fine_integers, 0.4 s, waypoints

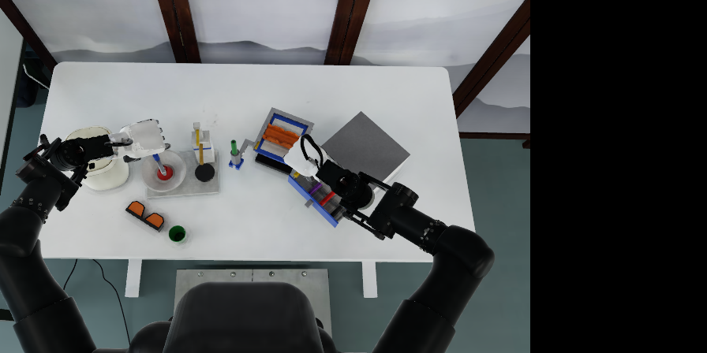R 475 -141 128, -12 16 -98, 71 70 3, 11, tips -54 130 174, -62 167 193, -61 125 142, -81 131 131, -100 135 121. L 516 237 145, 0 -1 -100, 40 -92 0, 63, tips 43 97 194, 49 184 206, 49 121 147, 71 121 140, 92 120 134. Camera 59 -41 1165, 36 -1 -93, 0 -100 1
47451,-14125,12754,-11343,-27390,-1537,1059,-5449,12954,17439,-6248,16713,19269,-6056,12527,14173,-8061,13066,13132,-10041,13527,12143,51576,23669,14518,30702,6434,-81,6293,4333,9700,19419,4948,18446,20610,4856,12054,14686,7059,12096,13976,9213,12033,13409

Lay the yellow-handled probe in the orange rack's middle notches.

51990,-10815,14762,-8904,-28105,-2788,0,-5449,12955,17439,-6248,16699,19266,-6053,12527,14168,-8061,13065,13132,-10040,13526,12142,51583,23659,14525,30691,6433,-80,6625,4335,9726,19421,4954,18405,20617,4855,12055,14686,7059,12096,13976,9212,12033,13409
